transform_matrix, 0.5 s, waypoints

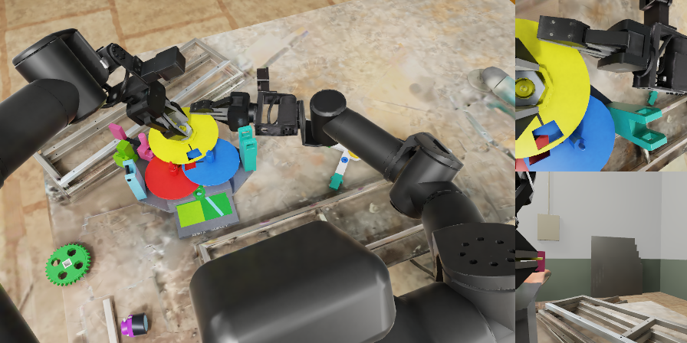R 597 -27 201, 42 91 -2, 0 -2 -100, 3. L 543 24 229, -15 -48 -86, -95 30 0, 36. Camera 12 44 877, 48 -18 -86, -35 -94 0
right matrix: 0.908 0.003 0.419 0.597 -0.418 -0.021 0.908 -0.027 0.012 -1.000 -0.018 0.201; gripper: 0.003
left matrix: -0.261 -0.953 -0.153 0.543 -0.823 0.302 -0.481 0.024 0.505 0.000 -0.863 0.229; gripper: 0.036

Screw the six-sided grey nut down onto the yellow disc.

right matrix: 0.908 0.001 0.420 0.597 -0.420 -0.023 0.907 -0.028 0.011 -1.000 -0.020 0.201; gripper: 0.020
left matrix: -0.262 -0.953 -0.153 0.542 -0.826 0.303 -0.475 0.024 0.499 0.002 -0.867 0.229; gripper: 0.052
